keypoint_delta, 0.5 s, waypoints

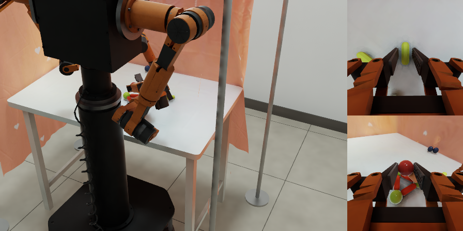R -179 968 1715, -35 46 82, 90 -8 43, 34. L -21 1034 1744, 37 93 9, 24 -1 -97, 30. Camera 1056, 0 55 84, 100 0 0

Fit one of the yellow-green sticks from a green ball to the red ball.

R500500500506499503495501497 L500500502496501515503501485
